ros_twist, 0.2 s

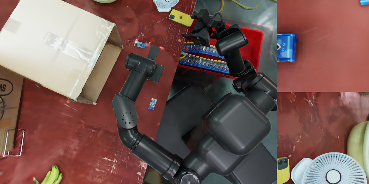R 461 -337 131, 78 21 -59, 27 -96 2, 105. L 425 -15 39, 6 -11 -99, -92 -39 -1, 27. Camera 298 182 1181, 7 -7 -100, -70 -71 0

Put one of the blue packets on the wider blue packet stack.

right_twist: {linear: {x: 0.000, y: 0.000, z: 0.000}, angular: {x: 0.00, y: 0.00, z: 0.00}}
right_gripper: {position: 0.105}
left_twist: {linear: {x: 0.001, y: -0.001, z: -0.003}, angular: {x: -0.03, y: 0.01, z: 0.00}}
left_gripper: {position: 0.046}
